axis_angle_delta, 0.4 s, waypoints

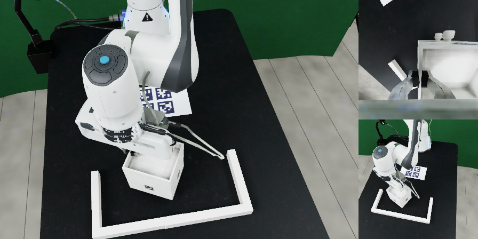R 506 -98 150, -1 2 -100, 48 88 1, 4. Camera 853 -56 776, -54 11 -83, 19 98 0

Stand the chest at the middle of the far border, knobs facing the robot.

position: 4.4 1.7 -0.8; rotation: -0.06 -0.03 1.00 22.1; gripper: 0.0
